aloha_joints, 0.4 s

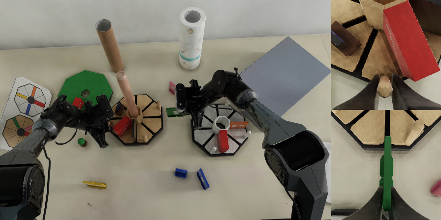R joints 23 124 -91 33 56 -86, 396 -44 74, 1 46 -89, 100 -1 0, 6. L joints -1 110 -62 -35 43 93, 363 211 54, 14 -38 -92, -93 -37 1, 13. Camera 70 22 865, 39 0 -92, -5 -100 -2
[-0.026, 1.922, -1.077, -0.611, 0.744, 1.626, 0.13, 0.404, 2.161, -1.586, 0.576, 0.971, -1.498, 0.06]

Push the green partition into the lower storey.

[-0.026, 1.922, -1.077, -0.611, 0.744, 1.626, 0.00, 0.425, 2.182, -1.611, 0.579, 0.957, -1.487, 0.00]
